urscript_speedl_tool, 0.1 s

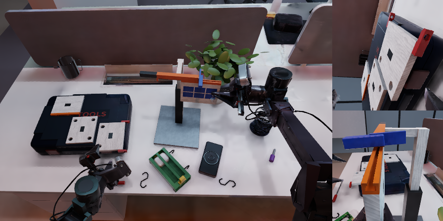R 144 521 476, -99 2 14, 14 0 99, 11. L -237 677 332, -2 26 97, 32 92 -24, 81. Camera 815, -3 79 61, 100 3 0

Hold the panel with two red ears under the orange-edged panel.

speedl(in_tool([0.000, -0.001, 0.027, 0.00, 0.00, 0.00]), a=5) # right
rq_move(255) # right
speedl(in_tool([0.000, 0.000, 0.000, 0.00, 0.00, 0.00]), a=5) # left
rq_move(22) # left
